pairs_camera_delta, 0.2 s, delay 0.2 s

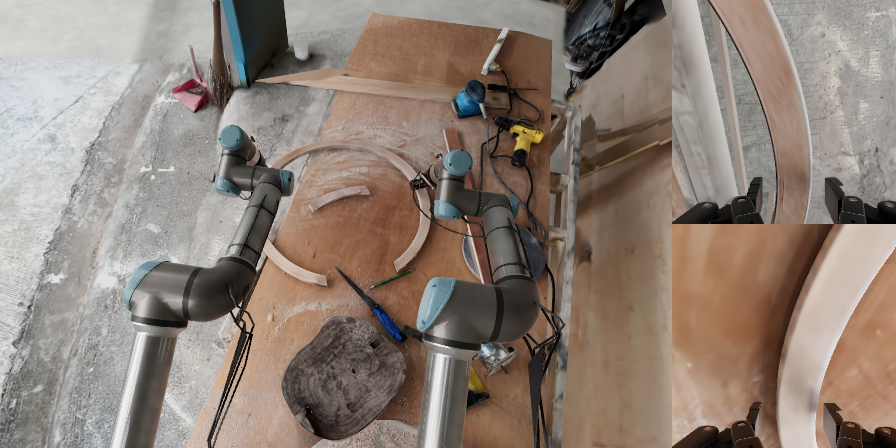R 303 -135 1412, -12 12 99, -97 22 -14, 55. L -250 -168 1426, 13 24 96, -92 -32 21, 54. Camera 1151, 0 -54 -84

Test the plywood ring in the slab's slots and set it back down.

R: position x=-2 y=+3 z=+17 rotation rx=-0.2 ry=-0.1 rz=-0.1 grip=-1 | L: position x=+2 y=+4 z=+16 rotation rx=+0.0 ry=-0.1 rz=+0.0 grip=+1
